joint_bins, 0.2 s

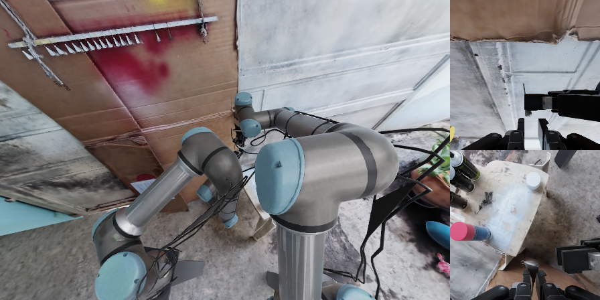R joints 105 -53 85 -121 -90 -37, 626 3 491, -1 -1 -100, -80 60 0, 11. L joints 45 -21 117 -276 -77 90, 575 5 488, 85 -53 0, 0 0 100, 20. Camera 72 -6 1214, 57 11 -81, 12 -99 -6

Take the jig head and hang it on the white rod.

128 128 128 128 128 128 0 128 128 128 128 128 128 57
